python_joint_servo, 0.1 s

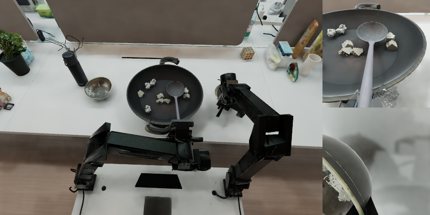R joints 4 91 63 -37 13 125, 374 -310 84, 40 -18 -90, -74 51 -44, 5. L joints -86 118 94 -63 -76 -84, 194 -78 181, 96 5 -27, 4 -100 -4, 15. Camera -178 -34 855, 56 4 -83, 4 -100 -2
right.servo_j([0.078, 1.584, 1.095, -0.640, 0.219, 2.180])
right.gripper.move(0.005)
left.servo_j([-1.501, 2.055, 1.645, -1.106, -1.323, -1.464])
left.gripper.move(0.015)

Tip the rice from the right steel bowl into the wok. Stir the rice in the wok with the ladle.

right.servo_j([0.081, 1.552, 1.119, -0.624, 0.216, 2.080])
right.gripper.move(0.000)
left.servo_j([-1.498, 2.010, 1.669, -1.135, -1.316, -1.415])
left.gripper.move(0.000)
